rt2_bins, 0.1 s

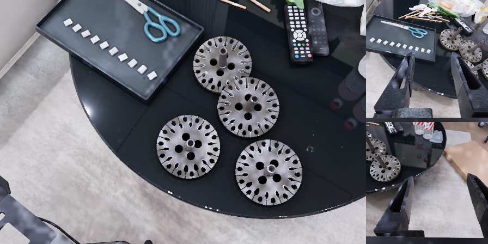R 152 -307 306, 95 15 -26, 19 -97 13, 61. L 134 325 308, 97 0 -23, 5 -98 21, 41. Camera 142 -25 777, 29 21 -93, 58 -82 0

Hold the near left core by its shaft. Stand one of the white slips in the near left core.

0 138 133 129 124 133 136 104 133 127 130 114 134 130 209
